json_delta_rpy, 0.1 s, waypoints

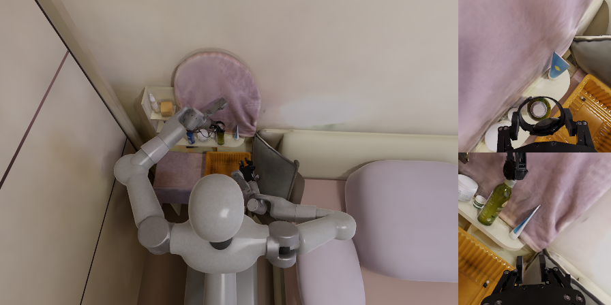R 433 -95 229, 96 25 -15, 28 -73 62, 21. L 609 50 281, 43 -39 -81, -69 -72 -2, 60. Camera -139 -28 1381, 47 1 -88, 5 -100 1

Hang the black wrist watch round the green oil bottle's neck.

{"right": {"position": {"x": 0.3, "y": -0.1, "z": 0.2}, "rotation": {"roll": -0.5, "pitch": -0.6, "yaw": 0.5}, "grip": 0.31}, "left": {"position": {"x": 1.4, "y": 0.1, "z": -7.6}, "rotation": {"roll": 0.3, "pitch": -0.3, "yaw": 0.1}, "grip": 0.27}}
